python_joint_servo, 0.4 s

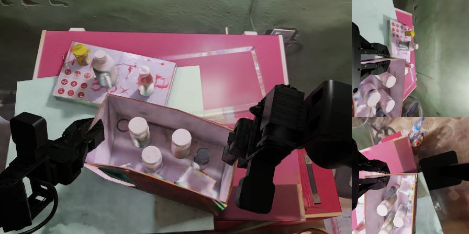R joints -85 -58 79 -132 1 -3 90, 325 -124 166, 1 7 -100, 24 97 7, 5. L joints 12 43 19 -150 97 61 45, 400 178 161, 77 -33 -55, -29 -94 16, 9. Camera 142 9 851, 38 -1 -93, 3 -100 2
right.servo_j([-1.483, -1.016, 1.384, -2.306, 0.023, -0.046, 1.574])
right.gripper.move(0.005)
left.servo_j([0.202, 0.746, 0.324, -2.618, 1.698, 1.065, 0.782])
left.gripper.move(0.009)

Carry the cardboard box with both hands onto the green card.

right.servo_j([-1.546, -0.783, 1.452, -2.212, 0.025, 0.012, 1.564])
right.gripper.move(0.000)
left.servo_j([0.433, 0.663, 0.665, -2.652, 1.635, 1.129, 0.569])
left.gripper.move(0.000)
